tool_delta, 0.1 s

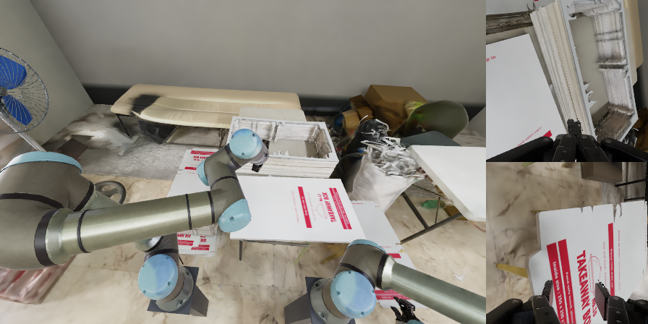R 774 1125 116, 17 68 71, 12 -73 67, 50. L 95 534 533, 28 75 60, 34 -66 67, 0. Camera 912, 1 72 69, 100 -2 0

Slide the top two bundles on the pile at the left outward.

R505567489504508490499 L500500500
